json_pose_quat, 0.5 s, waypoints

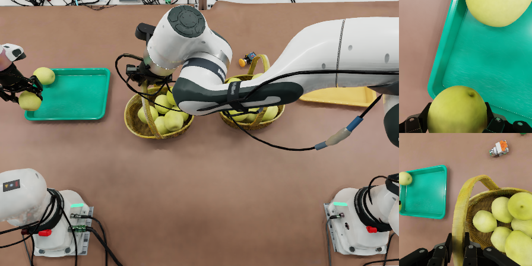R 363 199 278, 19 44 -88, 5 -90 -44, 20. L 404 687 87, -25 -4 -97, 36 -93 -6, 71. Camera -53 20 938, 35 1 -94, -1 -100 -1
{"right": {"position": [0.363, 0.199, 0.278], "rotation": [0.226, -0.969, -0.004, -0.097], "gripper": 0.020}, "left": {"position": [0.404, 0.687, 0.087], "rotation": [0.006, -0.974, -0.188, 0.130], "gripper": 0.071}}

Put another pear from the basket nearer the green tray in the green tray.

{"right": {"position": [0.361, 0.196, 0.271], "rotation": [0.220, -0.971, -0.007, -0.095], "gripper": 0.000}, "left": {"position": [0.407, 0.702, 0.068], "rotation": [0.010, -0.974, -0.175, 0.147], "gripper": 0.031}}
